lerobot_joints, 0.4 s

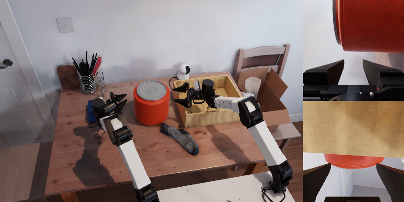R joints 19 151 115 31 -59 -3, 553 54 146, 19 98 -2, -98 19 2, 88. L joints 19 144 100 48 77 -94, 581 334 144, 55 -84 0, -2 -2 -100, 39. Camera -455 370 1113, 71 -13 -69, -18 -98 0
{"right_j1.pos": 19.0, "right_j2.pos": 151.4, "right_j3.pos": 115.5, "right_j4.pos": 31.3, "right_j5.pos": -59.3, "right_j6.pos": -3.2, "right_grip.pos": 100, "left_j1.pos": 19.1, "left_j2.pos": 143.7, "left_j3.pos": 99.9, "left_j4.pos": 47.6, "left_j5.pos": 76.9, "left_j6.pos": -94.1, "left_grip.pos": 44}

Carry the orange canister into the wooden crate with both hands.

{"right_j1.pos": 20.1, "right_j2.pos": 153.1, "right_j3.pos": 118.4, "right_j4.pos": 30.3, "right_j5.pos": -58.2, "right_j6.pos": -3.1, "right_grip.pos": 100, "left_j1.pos": 17.9, "left_j2.pos": 142.6, "left_j3.pos": 96.6, "left_j4.pos": 49.3, "left_j5.pos": 75.7, "left_j6.pos": -93.4, "left_grip.pos": 43}
